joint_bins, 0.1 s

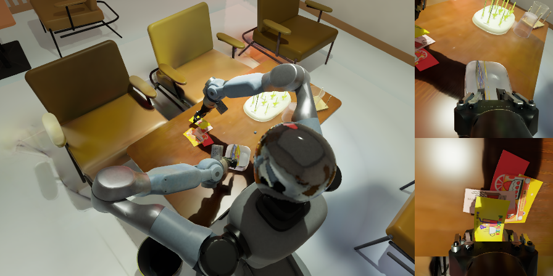R joints -121 -67 59 74 -30 34 -7, 667 -184 52, 35 16 -92, -21 97 9, 58. L joints 136 63 -93 -126 -124 4 -30, 337 -162 89, 26 -69 -68, -80 -55 26, 26. Camera -105 327 1098, 49 -36 -79, -59 -81 1

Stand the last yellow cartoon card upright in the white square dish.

132 124 126 129 149 128 115 128 121 129 129 129 135 137 132 73
